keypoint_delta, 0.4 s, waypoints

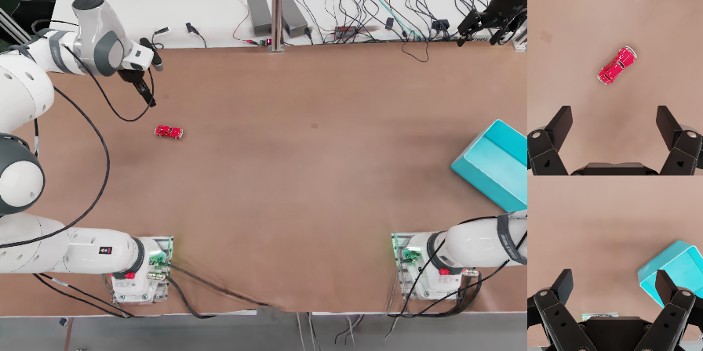R 609 624 634, 4 100 -5, 100 -4 1, 87. L -432 783 585, -3 100 -2, 56 0 -83, 88. Camera 1030, -2 94 34, 100 3 0

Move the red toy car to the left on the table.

L502611493447499486564500524
